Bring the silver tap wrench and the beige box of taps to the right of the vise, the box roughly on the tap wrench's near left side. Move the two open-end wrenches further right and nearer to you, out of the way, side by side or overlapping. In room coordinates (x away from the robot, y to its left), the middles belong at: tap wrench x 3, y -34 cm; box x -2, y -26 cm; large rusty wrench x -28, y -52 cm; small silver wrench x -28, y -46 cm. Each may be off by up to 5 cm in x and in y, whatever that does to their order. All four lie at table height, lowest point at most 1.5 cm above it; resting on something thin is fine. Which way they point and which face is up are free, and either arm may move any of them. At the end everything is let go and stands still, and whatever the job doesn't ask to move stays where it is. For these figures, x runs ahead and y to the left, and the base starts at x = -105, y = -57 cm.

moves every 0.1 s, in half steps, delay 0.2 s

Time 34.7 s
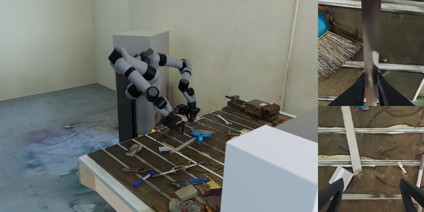C520 R527672612539587532562501422074e449578640 L552698702498600501425498566016e550622782

L487534497500496498490
L494528499502494498490
L497520496
L499514496
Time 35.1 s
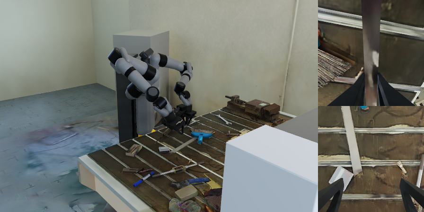C520 R527672612539587532562501422074e449578640 L548703700498600501423498564016e551626778

L502512500499496496490
L500512502
L500512500
L502510500
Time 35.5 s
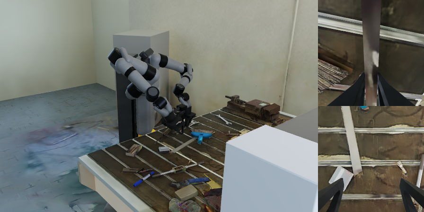C520 R527672612539587532562501422074e449578640 L547706699499600500423499563016e552629777

L502510500e502494491
L502508500e502492491
L500504502
hold
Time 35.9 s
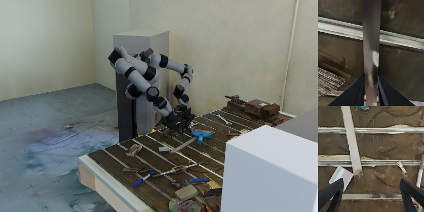C520 R527672612539587532562501422074e449578640 L546708699499600500422499563016e552630776

L505500503
L505500503
L505500503
hold
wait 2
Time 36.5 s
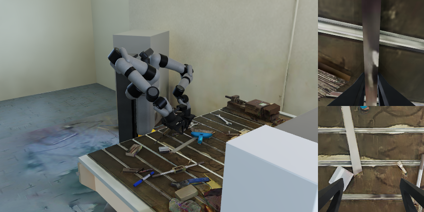C520 R527672612539587532562501422074e449578640 L547708699499600500422500563016e552629776

L500498500500498500518
L500498500500498500518
L500498500500498500516
hold
hold
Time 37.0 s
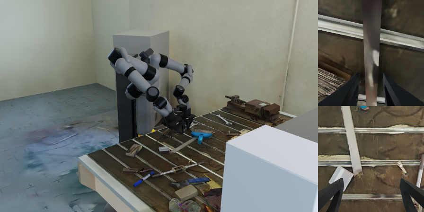C520 R527672612539587532562501422074e449578640 L547708699500600500422500562032e552629776

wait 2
L500476500
L500456500
L511428504500496500500
L522414516500492500500
